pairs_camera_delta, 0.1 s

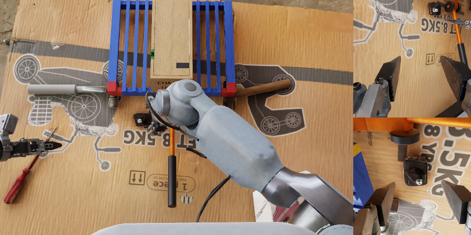R -81 2 1195, -34 12 93, 5 99 -11, 59. L -306 71 1046, 58 0 81, 81 -13 -58, 49. Camera 1219, 0 -25 -97

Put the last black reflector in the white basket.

R: position x=+0 y=+0 z=+1 rotation rx=+0.1 ry=+0.0 rz=+0.0 | L: position x=+0 y=+0 z=+0 grip=-1
